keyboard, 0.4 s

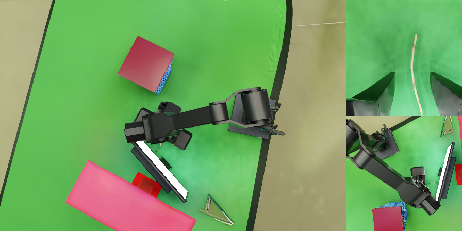R -32 983 37, 2 100 0, 88 -1 -47, 34. Camera 1005, 0 100 9, 100 0 0

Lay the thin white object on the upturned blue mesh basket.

> f8 x1
